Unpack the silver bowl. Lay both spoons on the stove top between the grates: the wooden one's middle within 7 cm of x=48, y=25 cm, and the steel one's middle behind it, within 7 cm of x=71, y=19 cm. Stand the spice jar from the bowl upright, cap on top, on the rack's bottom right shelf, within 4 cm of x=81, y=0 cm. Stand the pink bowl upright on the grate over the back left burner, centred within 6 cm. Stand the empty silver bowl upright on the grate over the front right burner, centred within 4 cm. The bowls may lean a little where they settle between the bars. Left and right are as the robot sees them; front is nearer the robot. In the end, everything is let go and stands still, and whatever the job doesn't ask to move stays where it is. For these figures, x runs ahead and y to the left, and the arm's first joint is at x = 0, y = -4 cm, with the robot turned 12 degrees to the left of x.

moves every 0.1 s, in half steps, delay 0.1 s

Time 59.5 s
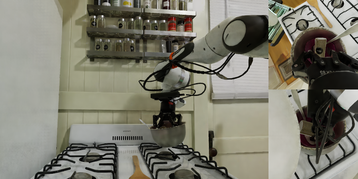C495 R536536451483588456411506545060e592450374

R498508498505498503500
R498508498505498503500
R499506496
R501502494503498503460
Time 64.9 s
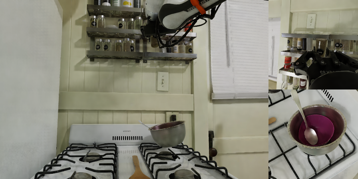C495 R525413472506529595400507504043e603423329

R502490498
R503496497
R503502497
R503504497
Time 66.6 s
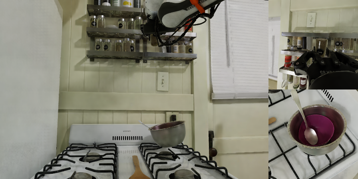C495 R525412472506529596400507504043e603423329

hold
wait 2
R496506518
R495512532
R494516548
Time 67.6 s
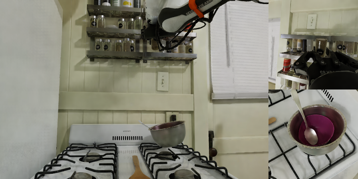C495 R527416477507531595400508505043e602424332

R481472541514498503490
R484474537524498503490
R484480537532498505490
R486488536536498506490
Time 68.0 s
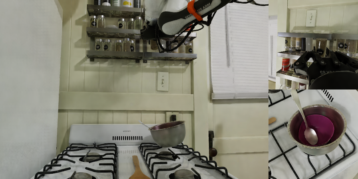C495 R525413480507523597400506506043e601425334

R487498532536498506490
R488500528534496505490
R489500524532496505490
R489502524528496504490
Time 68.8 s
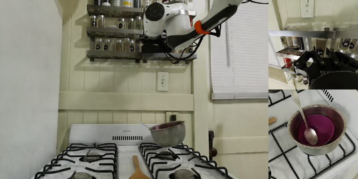C495 R525414487507497600400500507043e600426337

R480498557504496501490
R476498562504496501490
R475498566
R476500556
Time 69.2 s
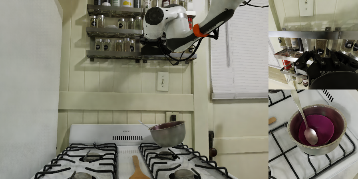C495 R525414491507496600400500507043e599427340

R478508546502494498490
R479514539503494497490
R481512531503496497490
R482508525504496499490
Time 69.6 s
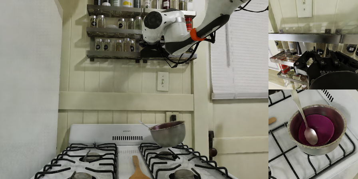C495 R524417495507497600400500507043e597428344

R484506519504496499490
R486506515506496499490
R487508514506496499490
R487508514
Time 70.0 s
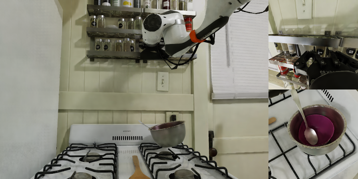C495 R524418496507496600400500507043e597429344

R489508512
R489508512
R489508512
R489508512
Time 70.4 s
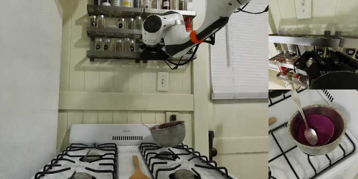C495 R524418496507496600400500507043e596429345

R489508512
R490508510
R490508510
R492508509
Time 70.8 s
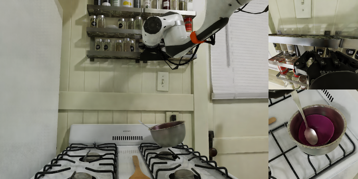C495 R523418496506494600400500506043e596429345

R492508509
R494508507
R495508505
R495508503
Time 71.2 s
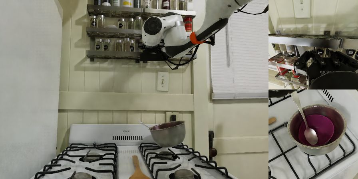C495 R523418497505494600400500505043e596429345

R496508501
R496508501
R498508502
R501504496498500500524
R504500491498500500524
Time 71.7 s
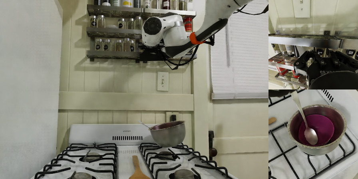C495 R523418497505494600400500505043e596429346

R504498491498500500524
R506494491498500500518
R509488467498500502508
R510486443
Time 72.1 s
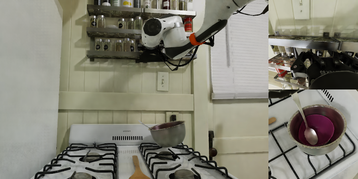C495 R522419498504495600400501504068e596429346

R511486421
R515486403
R521488394495508505500
R528494391490512508500
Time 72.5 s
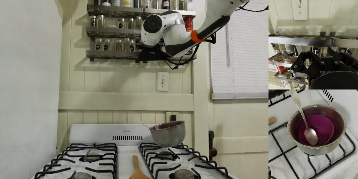C495 R519419490502495600400500502067e597427341

R531512396478520516500
R529530404469524520500
R527546414460528522500
R525556423458528522500
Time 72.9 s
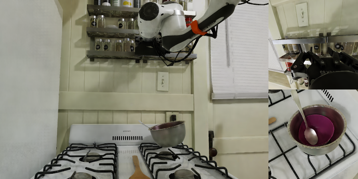C495 R520421480509506599401490509067e599425335

R523562433457530521500
R519564441457530521500
R516564446456530523500
R508562453458528524500
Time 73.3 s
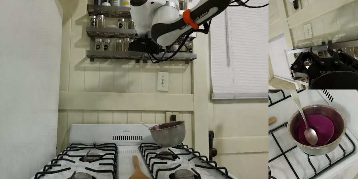C495 R521432472519529594406479526067e598425333

R503564460458528524477
R500566463458530524477
R498568463458530526480
R494570462457532528490
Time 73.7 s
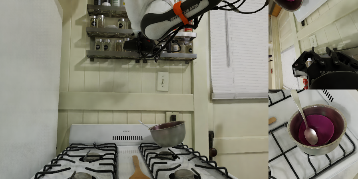C495 R521445467526552581415473545045e595427336

R492572461457532530500
R492572461459532530500
R490572461458532532500
R492572461458534532500
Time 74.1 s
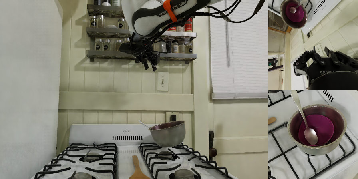C495 R520458464528570565427471562044e591429342

R494570462458534532500
R493570464460534532500
R493572464460532532500
R494572462460532532500
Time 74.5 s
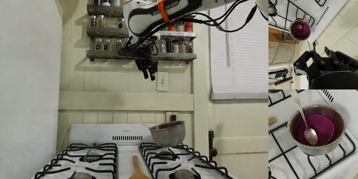C495 R519469461524583549441472576044e588432346

R494572460462532535500
R493572458462534535500
R493572458462532535500
R491572457463532537500
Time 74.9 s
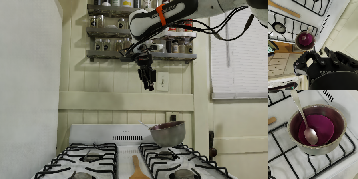C495 R518482459515594531460478589044e588434351

R491576457465532538500
R491578457467532538500
R493574456470528536500
R495564456474526533500
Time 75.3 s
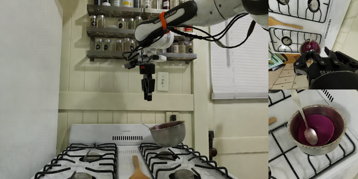C495 R516497457499599512480488597044e590435354

R497550456477522530500
R499526457483514521500
R501516457486512517500
R501508457488510516500
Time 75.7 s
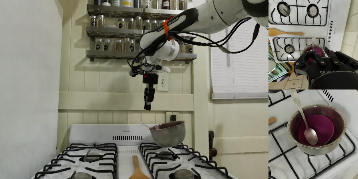C495 R515506456488599504491495599044e592435355

R501508457488510516500
R503506458489508514500
R505504458491506512500
R503502460491506512500
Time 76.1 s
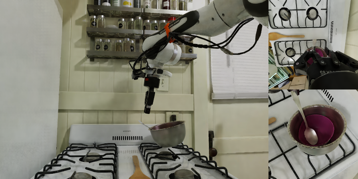C495 R514510455482598502495498600044e594435355

R503500460491506512500
R503500460491506512500
R505494460492504509500
R504488462494500507500
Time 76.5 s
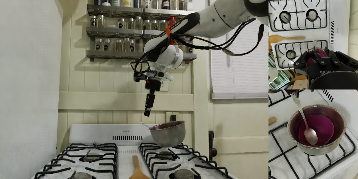C495 R514513455478598500499500600044e594434355

R504482462495500505500
R504480464495498505500
R504480464495498503500
R504482464
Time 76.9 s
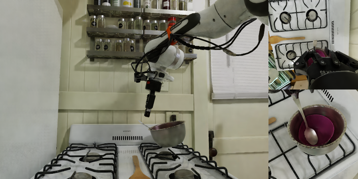C495 R514513454477597500500500600044e595434354

R505484466
R504488472
R504494482
R504500491
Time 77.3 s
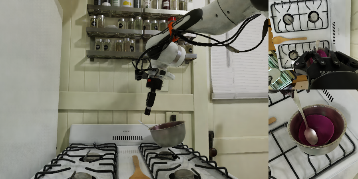C495 R514510450476597499499501600044e596432352

R502504498
R499504504
R497502503
R495502505
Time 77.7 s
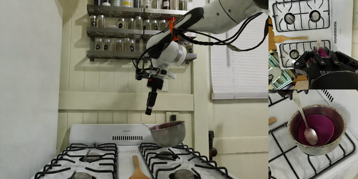C495 R515511450476597498499502600044e596432351

R495500505
R495500505
R497500505
R497500505
R497500505
R497500505
R497500505
R497498505
R497498503
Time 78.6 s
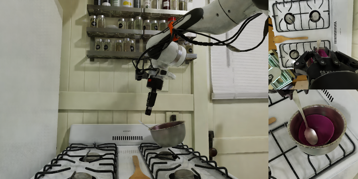C495 R515511450476597498499502600044e596432352

hold
hold
hold
hold
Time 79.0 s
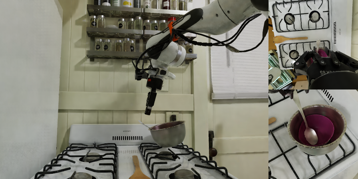C495 R514511450476597497498502600044e596433352

R488520497502502500500
R480536496502504500500
R474548496
R478540499502506498500
R484540499504506499500
R489534502504506499500
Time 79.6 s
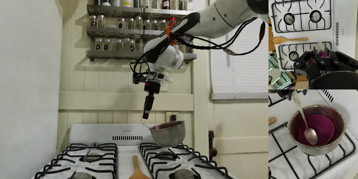C495 R511516450476597496498504600044e594434354

R493530503506506499500
R496528501506506499500
R496528501506506499500
R496526499506506499500
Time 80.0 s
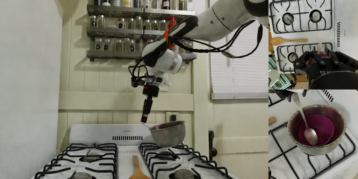C495 R510520450476597496498504600044e593435355

R496526499506506499500
R496524499504506499500
R498518500504506499500
R500512500506506499500
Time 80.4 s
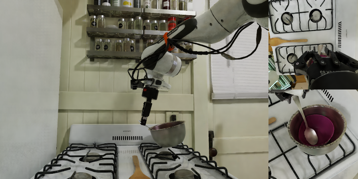C495 R509522450476597496498504600044e593435356

R500508500506506499500
R500506500506506499500
R500506498506506499500
R502506500506506499500
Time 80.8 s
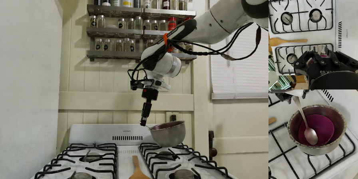C495 R509523450476597496498504600044e593436356

R505506497505506497460
R507504495503504497460
R509498496503502497460
R509496498502500498469
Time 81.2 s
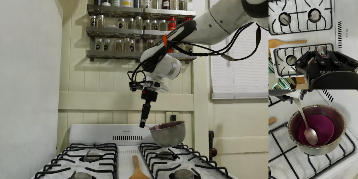C495 R508524450476597498501502600027e593435356

R506496499502500498478
R504496501500500500479
R502498500500500500479
hold
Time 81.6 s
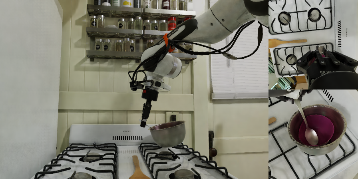C495 R509524449477597499501501600022e593434355

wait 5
R493468503504496501490
R489434504506492499490
R485426501517480498490
R484430497526470493490
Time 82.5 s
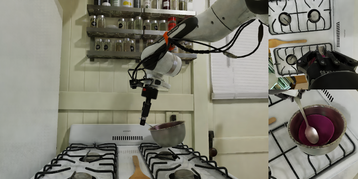C495 R508520450476597501500499600022e593434353

R482448490531462490490
R477464485533458489490
R473484482533456489490
R472496478534456487490
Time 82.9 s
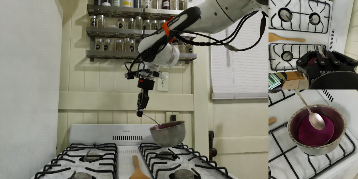C495 R504511449479597513483484597022e593431348

R473508476532454484490
R473514476530454484490
R476522476529454482490
R478528479527454479490
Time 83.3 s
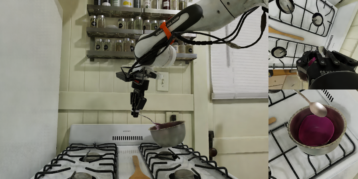C495 R499512445483595526459470586022e592430345

R481534482525452479490
R483538484523452478490
R484542488522452476490
R486544491520450476490
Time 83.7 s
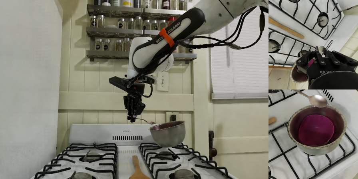C495 R496517443487593533440466573022e591430344

R485548493516450475490
R484552497512450474490
R484556501508448473490
R483558502506448473490
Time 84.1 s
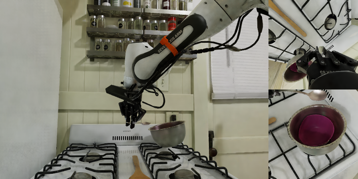C495 R495524441491592538421470554022e590431344

R483558502502448474490
R483558504499448475490
R483556504495446476490
R482554508493446476490
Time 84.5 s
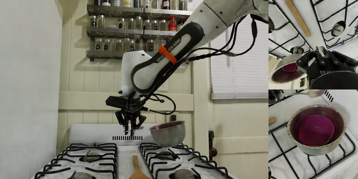C495 R494533439494593536406483530022e587433347

R483552513490446479490
R483550515486448479490
R484550515483450482490
R485548513481454484490
